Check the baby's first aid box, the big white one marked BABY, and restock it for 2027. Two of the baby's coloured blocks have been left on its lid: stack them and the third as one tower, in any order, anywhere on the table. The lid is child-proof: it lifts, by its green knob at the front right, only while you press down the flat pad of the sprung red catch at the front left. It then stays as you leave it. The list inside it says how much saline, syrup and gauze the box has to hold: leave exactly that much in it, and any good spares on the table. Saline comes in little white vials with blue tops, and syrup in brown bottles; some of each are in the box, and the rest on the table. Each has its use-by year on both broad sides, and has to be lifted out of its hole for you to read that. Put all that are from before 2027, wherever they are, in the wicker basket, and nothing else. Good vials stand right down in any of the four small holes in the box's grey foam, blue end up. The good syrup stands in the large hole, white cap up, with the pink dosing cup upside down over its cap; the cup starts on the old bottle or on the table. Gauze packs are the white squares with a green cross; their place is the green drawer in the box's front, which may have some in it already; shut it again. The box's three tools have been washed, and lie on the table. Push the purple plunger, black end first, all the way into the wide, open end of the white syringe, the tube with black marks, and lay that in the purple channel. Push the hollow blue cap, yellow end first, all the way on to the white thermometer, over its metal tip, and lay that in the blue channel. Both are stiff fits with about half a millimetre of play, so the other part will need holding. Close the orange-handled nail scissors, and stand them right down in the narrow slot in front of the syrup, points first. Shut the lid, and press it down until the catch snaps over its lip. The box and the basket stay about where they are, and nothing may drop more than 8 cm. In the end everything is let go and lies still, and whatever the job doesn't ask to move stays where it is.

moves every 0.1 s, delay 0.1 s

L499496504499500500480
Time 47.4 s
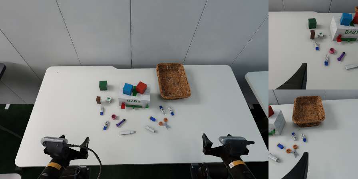C557 R584667303500553585600500499098 L438668304515553583599493487099

L499492508498500500480
L498483521495500499490
L498474532494500499500
L500472540494499499500
L502475543495499500500
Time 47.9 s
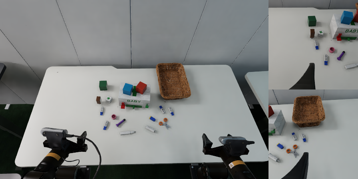C557 R584667303500553585600500499098 L438663312515561578599492487079

L504479544495499500500
L504484532
L507488532498501500500
L509491537498500500500
L511491543497500501500
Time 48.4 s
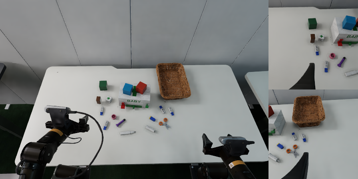C557 R584667303500553585600500499098 L440659326515567572599492486079

L509492533
L511494533499500500500
L514497536499501500500
L518499542498502501500
L514499532
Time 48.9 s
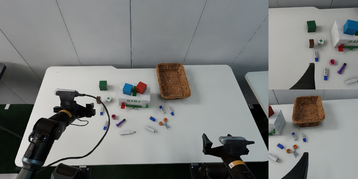C557 R584667303500553585600500499098 L444659340515572568599493486079

L515501531499501501500
L518505533499502501500
L522505538499502501500
L518504530
L519506528500501500500
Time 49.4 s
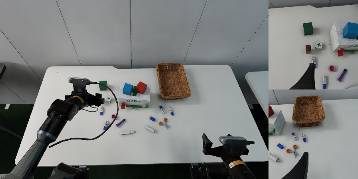C557 R584667303500553585600500499098 L451663353514576564599496484079

L522509530499502500500
L526512534499503501500
L520508526
L521510525500502500500
L524513526500502500500
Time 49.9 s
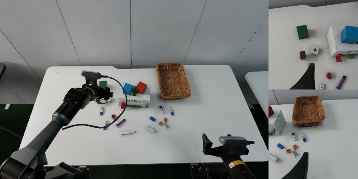C557 R584667303500553585600500499098 L459669363514578561598497481079

L528517529499503501500
L522512522
L522513521500502500500
L525516522500503500500
L529520525500503500500
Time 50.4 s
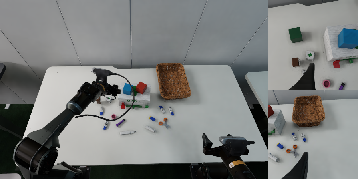C557 R584667303500553585600500499098 L467677371514581557597499478079

L523515519
L523516517501503500500
L526519517500503500500
L529522519500504500500
L524517515
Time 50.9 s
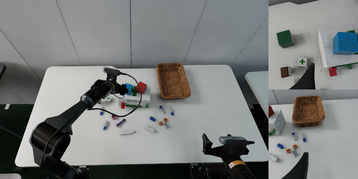C557 R584667303500553585600500499098 L477687378515583554596500474079

L520515512501502500500
L519512510501502500500
L518511509
L516509508
L514507508501501499500
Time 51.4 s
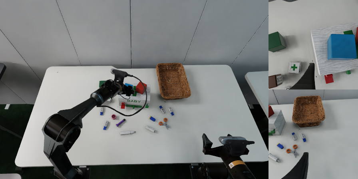C557 R584667303500553585600500499098 L483694381514584553596502471079

L512505507
L511504506501502499500
L510504505
L510503505
L511504505
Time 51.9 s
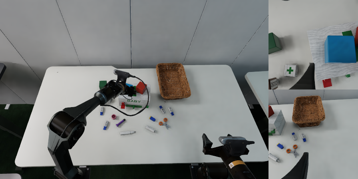C557 R584667303500553585600500499098 L485697383515584552595502470079

L510502504
L508499503
L506497503
L505497503
L505497503
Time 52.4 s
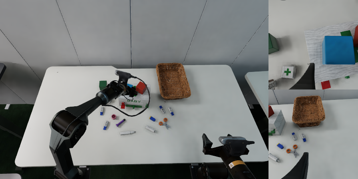C557 R584667303500553585600500499098 L486699383515584552595502470079

L505497503
L504498502
L503499501
hold
hold
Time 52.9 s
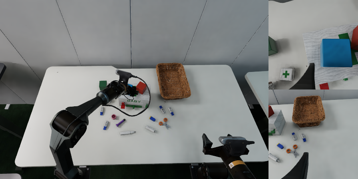C557 R584667303500553585600500499098 L488698383516583553595501469079

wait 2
L500504504
L500508507
L501515511
L500518512
L500518512
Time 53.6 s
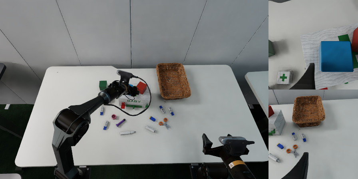C557 R584667303500553585600500499098 L489702386516583553595501469079

L499512509
L499509508
L498507508
L498507507
L497508507
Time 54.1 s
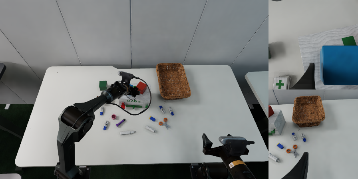C557 R584667303500553585600500499098 L490707389516583553595501469079

L498507506
L498507506
L498506506
L497504505
L496502503
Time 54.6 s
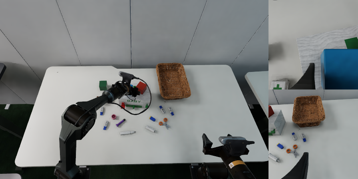C557 R584667303500553585600500499098 L491710390516583553595501469079

L496500502
L496499502
L496500501
L496500501
L497500501500499500460
L498500500500500500460
L499500500500500500476
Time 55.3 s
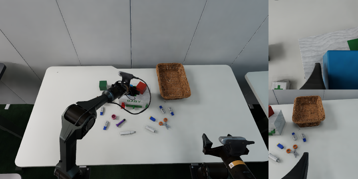C557 R584667303500553585600500499098 L490710391516583553595501469049

L500500500500500500491
L500500499500500500491
L500500499500500500491
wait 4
L500496500
L500493500
L496487502
L492481506500498500490
L482477514500495500490
L473476521500492500490
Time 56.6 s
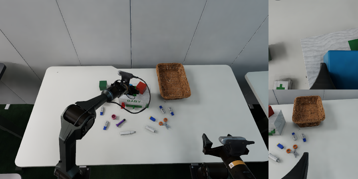C557 R584667303500553585600500499098 L488707392515583553596501471049

L465483524499491501490
L462490524498490501490
L464497522498491501490
L464505520498491501490
L464509520498491500490
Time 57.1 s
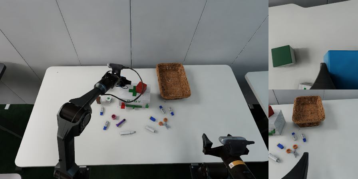C557 R584667303500553585600500499098 L472704402507584554599502485049

L465510519499492500490
L465512519500492500490
L465514519500492500490
L466515520501492499490
L469515520502492499490
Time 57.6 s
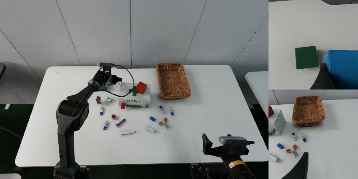C557 R584667303500553585600500499098 L457711408500585553600502497049

L473513517503493499490
L477511515503495499490
L485506512503497499490
L489506509502498500490
L491507508502498500490
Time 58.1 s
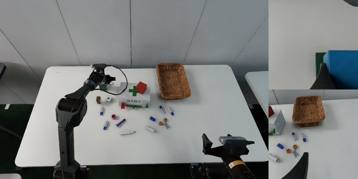C557 R584667303500553585600500499098 L448717412496584554600501504049

L492507507
L493506507502498499490
L495504505
L497504504
L499506503
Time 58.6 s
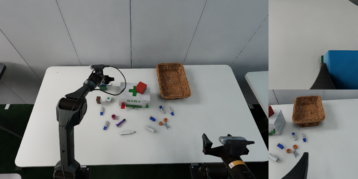C557 R584667303500553585600500499098 L445720413496583555600501506049

L499508502
L500507501
L500506501
L500504501
L500502502
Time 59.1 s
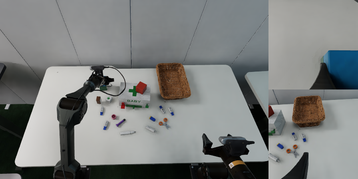C557 R584667303500553585600500499098 L445722414496583555600501507049

hold
hold
hold
L500500501500500500526
L500500501500500500526
L500500501500500500517
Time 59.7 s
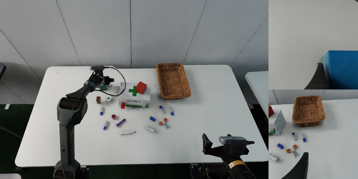C557 R584667303500553585600500499098 L445722414496583555600501506072

hold
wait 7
L500496497
L501491494
L504480488500501500500
L506470482
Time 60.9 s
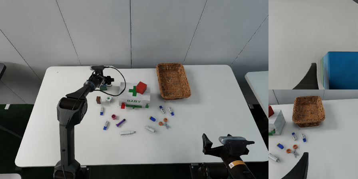C557 R584667303500553585600500499098 L445720413496583556600501507074

L517464478500505499500
L527462476501508499500
L536469478502511498500
L540475481502512498500
L539481484502512498500
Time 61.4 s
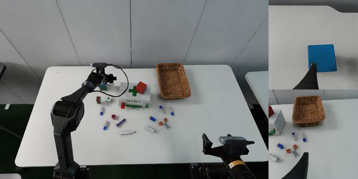C557 R584667303500553585600500499098 L455706407503581558600498497074

L539482485503512498500
L541481486504512497500
L541481486505512497500
L542481486506513497500
L543482484506514496500
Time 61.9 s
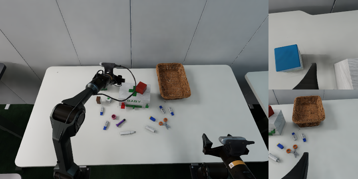C557 R584667303500553585600500499098 L471700402516578560598495480074

L541484485506513496500
L542489483508513496500
L543493482509512496500
L540496483509512497500
L539500482510511497500
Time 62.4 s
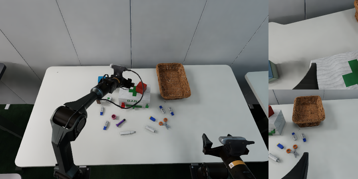C557 R584667303500553585600500499098 L488697397531571563593493463074

L535502482511510497500
L531503482511508497500
L524501486509507498500
L519501487508505498500
L515501488508504499500
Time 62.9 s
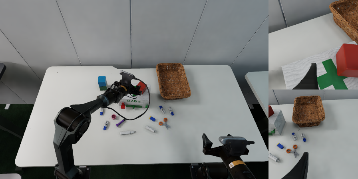C557 R584667303500553585600500499098 L500698391540562567588495452074

L513502488507504500500
L511502490506503500500
L509502491505502500500
L507503492504502500500
L507504491503502500500
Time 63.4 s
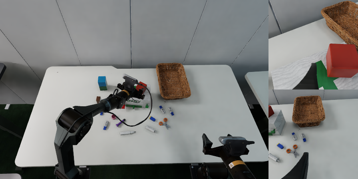C557 R584667303500553585600500499098 L504699388543556571586499448074

L507504491503502500500
L506505491503502500500
L504504493
L503504495
L502503496
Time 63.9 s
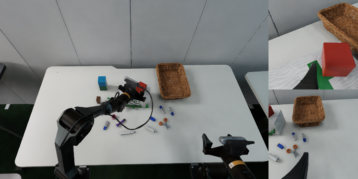C557 R584667303500553585600500499098 L505699386544553572585500447074

L502503496
L501503496
L501503496
L501502497
L501501498
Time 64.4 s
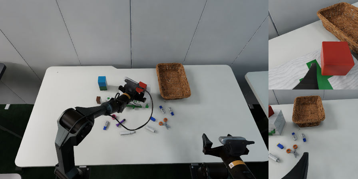C557 R584667303500553585600500499098 L506700385545554572585501447074

hold
hold
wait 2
L501503504
L503506508
L506511514
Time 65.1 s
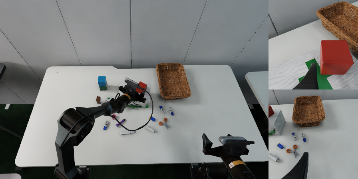C557 R584667303500553585600500499098 L506701385544554571585501447074

L508511517
L508509518
L505505514
L504503512
L503502512
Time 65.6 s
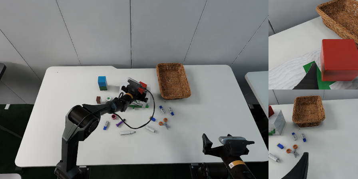C557 R584667303500553585600500499098 L509707390544555571584501446074

L503502512
L503502511
L502502510
L502501510
L502501510
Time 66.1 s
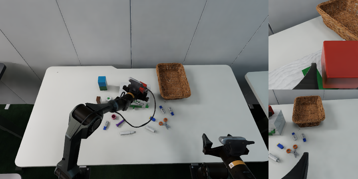C557 R584667303500553585600500499098 L511709392544555571584501446074

L501499509
L500497507
L499496505
L499496505
L499496505
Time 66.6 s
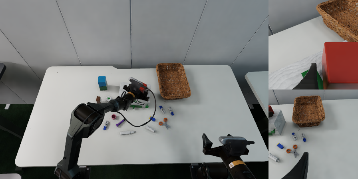C557 R584667303500553585600500499098 L511710393544555571584501446074

L499496505
L499497504501499499465
L500498502501499500465
L500500500500500500479
L500500500500500500490
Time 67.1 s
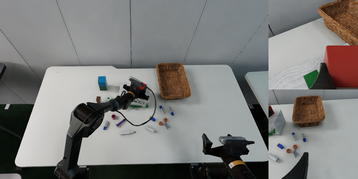C557 R584667303500553585600500499098 L511709394544554572585501447049

L500500500500500500490
L500500500500500500490
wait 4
R501498504498500501460 L500496500
R502496507497501502460 L500493500
R503492518492503505460 L496487503500498500490
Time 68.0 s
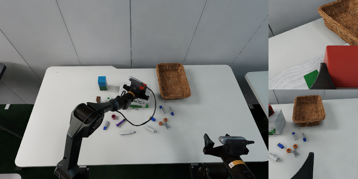C557 R583668304499555583600501500064 L511709394544554572585501447049

R504486529490505507473 L491480506500497500490
R501484538489506506486 L482478510501495500490
R498486543490506505500 L476478514501493499490
R497489543491505504500 L473481516501492499490
R490493543492503503500 L469486517501491499490
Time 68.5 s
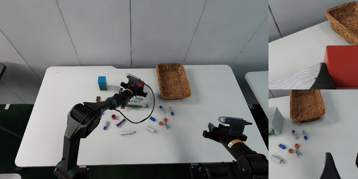C557 R583664318499569572599508493037 L504705398539554575588501453049

R486496543493503502500 L465490518501490499490
R485497545494505502500 L462491518501489499490
R491496534497505500500 L473491513501492499490
R487499531498503500500 L471491512501492499490
R483503532497503500500 L468491513502491499490
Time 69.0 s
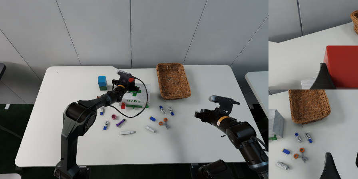C557 R578665332500577564599509489037 L491704404529555579594501465049

R478506537496503500500 L461491515502489499490
R484503528 L470491512502491499490
R482505526499501499500 L468492510502491499490
R478509527498501499500 L465492510502491499490
R474511531498501499500 L460493511502489500490
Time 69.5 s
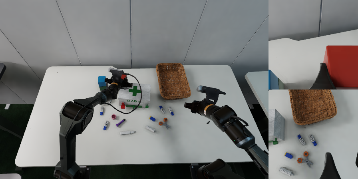C557 R570669344502582558599507486037 L478704409520554582597500477049

R481507524 L470494508501492500490
R479510522499500499500 L467494506501491500490
R475511523499500499500 L464495506501490500490
R470516526499500499500 L459494507501489500490
R479511519 L469494505501492500490
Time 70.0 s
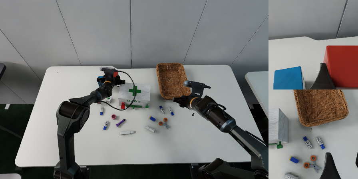C557 R560676353504585553599504486037 L463704412508554584599500490049

R478512517500500499500 L470495503501492500490
R474515518499500499500 L469496502501492500490
R469520520 L468498502501491501490
R477514516500500499500 L475497501501493500490
R477515513500499499500 L480499500501495501490
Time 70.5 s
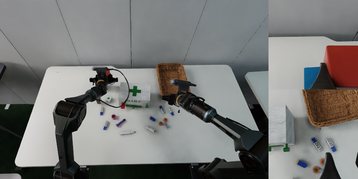C557 R550685359506586550599502486037 L451705414498554584600500502049

R474518513 L483503499500496500490
R469523514500499499500 L485506499500496501490
R477516511 L489505499500497501490
R476517510500499499500 L494507499
R474520509500499499500 L497508498
